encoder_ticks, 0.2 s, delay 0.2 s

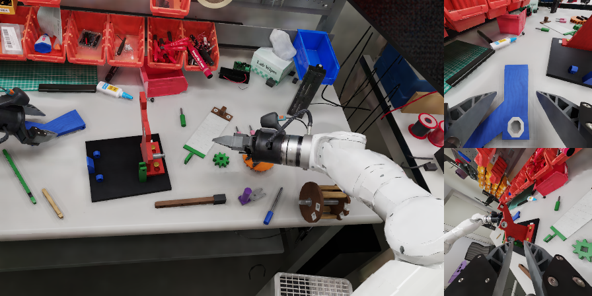R joints 36 -47 -74 -76 139 25 60, 528 -134 151, 28 90 -34, 44 -44 -78, 18. L joints 160 46 -115 -52 -99 -5 -53, 613 300 36, 45 -58 -68, -80 -60 -1, 68. Camera -15 -8 858, 60 -15 -79, 0 -98 18
2460,1514,1210,1188,3627,2331,2733,18,3868,2572,742,1452,919,1986,1446,68

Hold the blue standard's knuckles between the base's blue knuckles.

2460,1514,1210,1188,3627,2331,2733,18,3868,2577,764,1454,890,1977,1447,69
